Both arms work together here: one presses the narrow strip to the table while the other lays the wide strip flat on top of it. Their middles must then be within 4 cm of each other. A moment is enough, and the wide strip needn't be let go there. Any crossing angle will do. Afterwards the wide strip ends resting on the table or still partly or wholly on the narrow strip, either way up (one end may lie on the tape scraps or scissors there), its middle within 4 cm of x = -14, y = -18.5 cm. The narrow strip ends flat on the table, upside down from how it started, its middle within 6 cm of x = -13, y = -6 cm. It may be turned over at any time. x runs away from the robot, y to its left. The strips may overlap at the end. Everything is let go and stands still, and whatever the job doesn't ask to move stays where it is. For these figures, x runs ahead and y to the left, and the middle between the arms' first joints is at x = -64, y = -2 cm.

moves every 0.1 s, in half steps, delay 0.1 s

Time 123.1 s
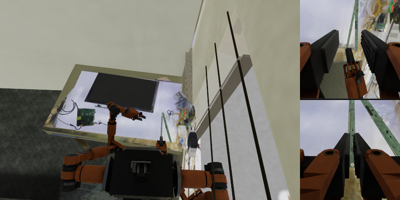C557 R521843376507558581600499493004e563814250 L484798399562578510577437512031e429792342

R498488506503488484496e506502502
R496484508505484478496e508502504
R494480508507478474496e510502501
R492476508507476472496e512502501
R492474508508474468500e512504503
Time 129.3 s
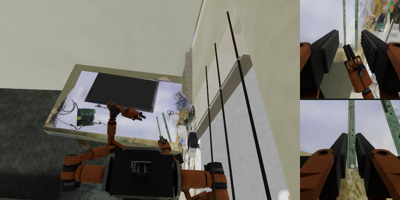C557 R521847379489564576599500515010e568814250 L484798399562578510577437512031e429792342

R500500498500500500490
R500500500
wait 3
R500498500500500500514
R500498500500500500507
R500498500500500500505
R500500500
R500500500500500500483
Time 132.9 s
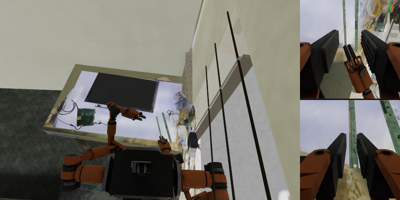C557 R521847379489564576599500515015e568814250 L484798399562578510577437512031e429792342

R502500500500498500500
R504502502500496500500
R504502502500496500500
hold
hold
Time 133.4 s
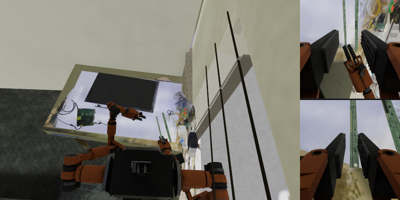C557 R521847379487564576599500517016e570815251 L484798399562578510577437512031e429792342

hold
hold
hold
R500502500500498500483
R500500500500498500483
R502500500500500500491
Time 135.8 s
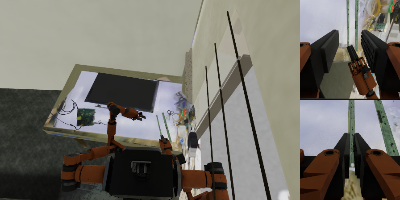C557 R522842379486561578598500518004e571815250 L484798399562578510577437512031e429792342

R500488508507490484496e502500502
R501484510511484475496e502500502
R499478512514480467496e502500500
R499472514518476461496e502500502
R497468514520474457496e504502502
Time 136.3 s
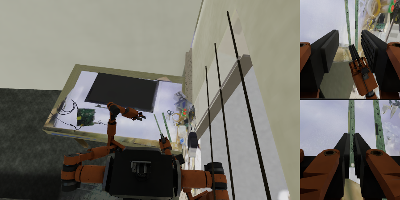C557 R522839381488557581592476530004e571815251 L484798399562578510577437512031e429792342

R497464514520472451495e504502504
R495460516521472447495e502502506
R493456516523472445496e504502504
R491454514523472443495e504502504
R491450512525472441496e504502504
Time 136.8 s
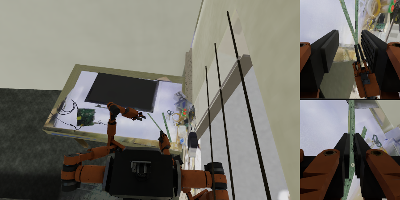C557 R521829385491545589559430542004e572815251 L484798399562578510577437512031e429792342

R489450511525474439496e504502502
R488452509523476441496e502502504
R486452507523478443496e504502504
R486454505521482447496e504502504
R486458505520484451496e502502506
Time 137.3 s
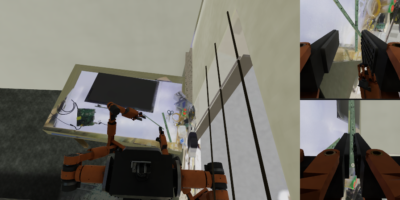C557 R518816388490530595502405531004e573816252 L484798399562578510577437512031e429792342

R486462503518486455496e502502504
R488466501516488461496e502502502
R490474501512492469496e502500502
R494482500509494478496e502500502
R496488500505496486496e502500502
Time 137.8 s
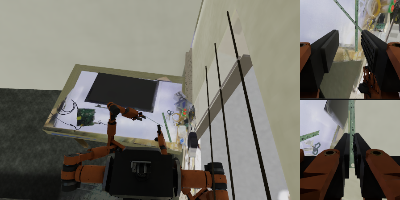C557 R515807388489520597465408515004e573816253 L484798399562578510577437512031e429792342

R498496500e500500500
hold
hold
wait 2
L502500500498498500500e500498502
L512502503490494503500e501492510
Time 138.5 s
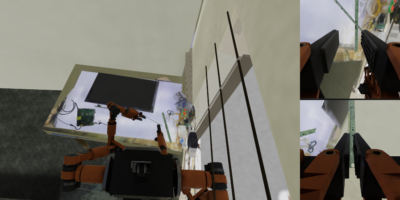C557 R514806388488519597461409513004e573816253 L484798399562578510577437513031e429792342

L524506507482490505500e501482522
L535508510474484507500e502474530
L539510512468480510500e504466536
L539512512467476512500e504460540
L537514512465472516500e504456540
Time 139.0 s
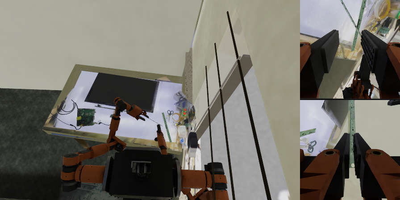C557 R514806388488519597461409513004e573816253 L491801401556583500577448538031e429786348

L529516513465470518500e504452542
L523514511469468520500e504454538
L516514509473468519500e504458532
L510514509477472517500e503462526
L504510508483480513500e501470520
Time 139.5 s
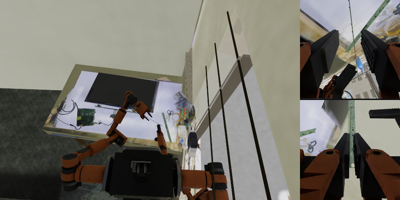C557 R514806388488519597461409513004e573816253 L497806404543590489567477571031e430776357

L502506504490488508500e501482512
L502502502498494502500e500494504
hold
hold
hold
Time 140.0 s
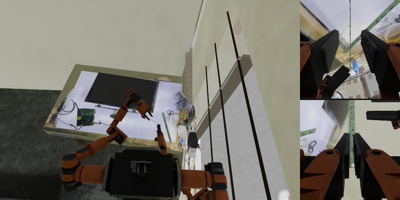C557 R514806388488519597461409513004e573816253 L498806405540591488562483577031e430772360

hold
L506514498e502504498
L520542495e501514490
L522550493e501516488
L512526495e502508494
L502506498
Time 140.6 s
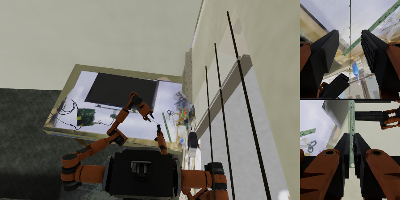C557 R514806388488519597461409513004e573816253 L501813403540591487562484577031e430774358

hold
hold
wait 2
L500500500500502500469
L500500500500500500469
L500500500500500500481
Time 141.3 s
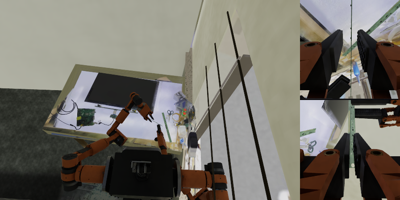C557 R514806388488519597461409513004e573816253 L501814403540591487562484577010e430775358

hold
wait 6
R500500500500500502532
R500500500500500500532
R494494492500500500526
R489488485500500500508
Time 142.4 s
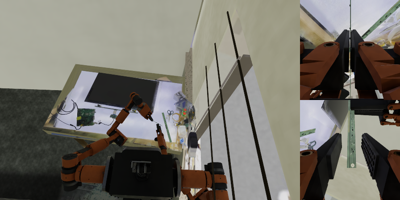C557 R514806388488519597461409513030e573816253 L501814403540591487562484577001e430775358

R489490487e479492477
R491486488e477492479
R491478488
R494478490
R496490496
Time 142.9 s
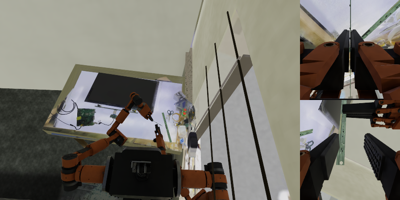C557 R511802385488519598460409513034e569815249 L501814403540591487562484577001e430775358

hold
hold
hold
L496520508506500502500e494512494
L485568527522500505500e475548475
L474614535542502508500e451590448
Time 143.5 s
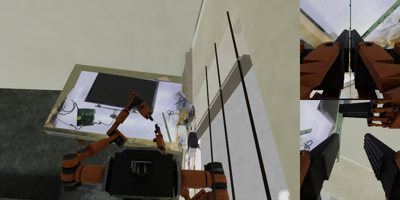C557 R511801384488519598460409512034e569815249 L501816405540591491562480576001e428778356

L473634521552510507500e436614421
L486620493552518503500e435610407
L500590468544520502500e441590411
L508550466528516501500e463554438
L503520484510508499500e487520475
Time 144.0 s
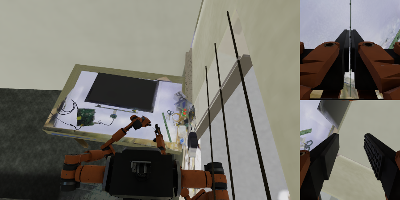C557 R511801384488519598460409512034e569815249 L498844405538589525571455554001e415801338

hold
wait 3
L500502500
L502504500
L500504500
L500506500e477492519
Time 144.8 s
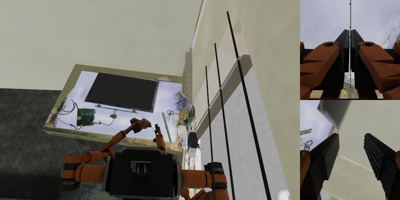C557 R511801384488519598460409512034e569815249 L498846404539588527572453551001e413803335

L500506500e475492523
L498506500
L500506498
L500504500
L500504500
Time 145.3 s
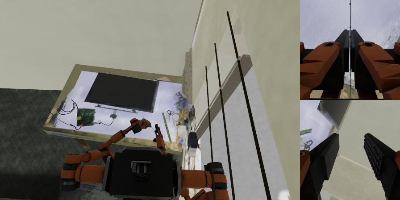C557 R511801384488519598460409512034e569815249 L498846405539588527572453550001e410802338

L500506500e490496508
L498506500e488496509
L498506500
hold
hold
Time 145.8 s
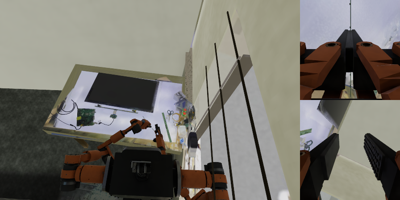C557 R511801384488519598460409512034e569815249 L498848405539588527572453551000e409802338

hold
hold
hold
L500500500500498500514
L500500500500498500512
L500500500500500500511
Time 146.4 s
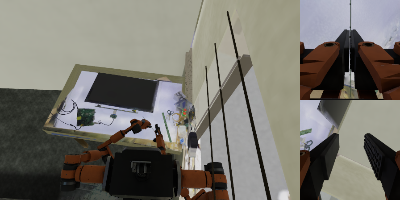C557 R511801384488519598460409512034e569815249 L498848405539588527572453551005e409802338

hold
hold
hold
hold
L498500502500500500513
L498498502498498500513
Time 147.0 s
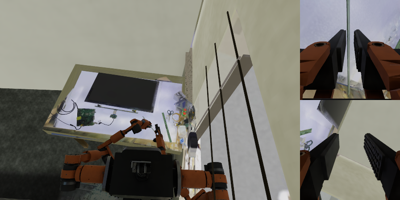C557 R511801384488519598460409512034e569815249 L499847405539588528572452551012e409802338

L500496500498498500522
L500496500500500500515
L500494500500500500516
L500490500500500500509
L500482500500500500505
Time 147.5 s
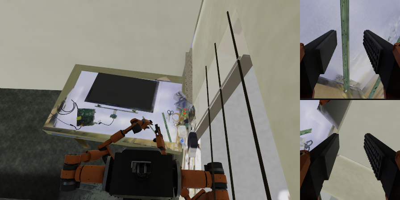C557 R511801384488519598460409512034e569815249 L498847405538588527572453551038e409802339

L500474502
L500474502
L502476502500500500484
L502476500500500500484e495490516
L500484500500500500464e493492512
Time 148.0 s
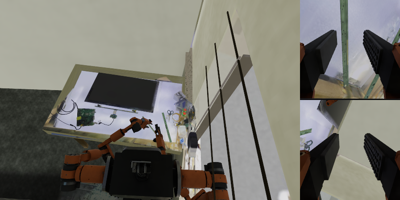C557 R511801384488519598460409512034e569815249 L497842405537589527572454552030e409800341

L500496502502502500477
L500500502500500500489
hold
hold
hold
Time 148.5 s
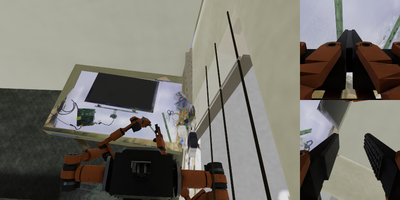C557 R511801384488519598460409513034e569815249 L498840405538589527572453551000e409799342

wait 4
R502500500500500502500e500500498
R502504500498502506500e500500498
R504508502497504510500e498500500
R508512502495506514500e498500500
R510516501495508518500e500500500
R510520503493510522500e498500502
R514524503491510524500e498500502
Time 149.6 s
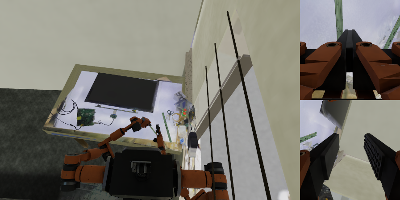C557 R513803384490521597474405518034e568814249 L498840405538589527572453551000e409799342

R516526503491512528500e498500500
R518528503490514533500e496500502
R518532503490516537500e496500502
R520534503490518539500e496500502
R522534501490520539500e494500504
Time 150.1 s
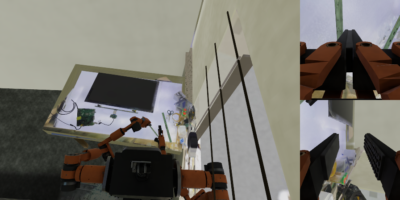C557 R517811385495527596507404528034e568814249 L498840405538589527572453551000e409799342

R522534501490522541500e494500504
R522536499490524541500e494500504
R524536499490524543500e494500504
R526536499492526542500e496500502
R526538497492528542500e496500504
